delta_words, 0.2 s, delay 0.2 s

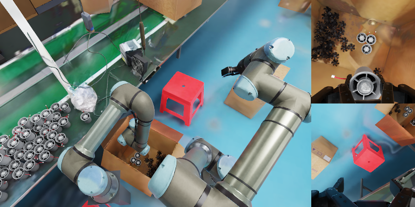R 356 629 559, -1 88 48, -100 3 -7, 88. L -154 1420 545, 0 100 0, -97 0 23, 52. Camera 1779, -1 84 54, 100 1 0

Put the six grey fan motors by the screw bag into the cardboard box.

L down 4 tipaway 0 close 13
